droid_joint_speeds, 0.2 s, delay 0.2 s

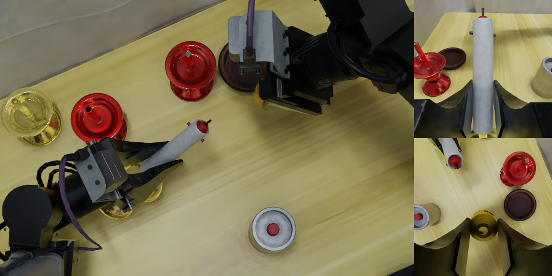R joints 16 85 77 -50 -34 -42, 311 -140 210, 26 66 -70, 93 -37 0, 35. L joints -26 116 37 85 59 -6, 301 2 124, 9 -99 6, -100 -9 1, 24. Camera 117 23 958, 22 -9 -97, -38 -92 0

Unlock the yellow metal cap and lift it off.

[-0.04, -0.08, -0.45, 0.30, 0.35, 0.25, 0.72, 0.00, 0.00, 0.00, 0.00, 0.00, 0.00, 0.85]
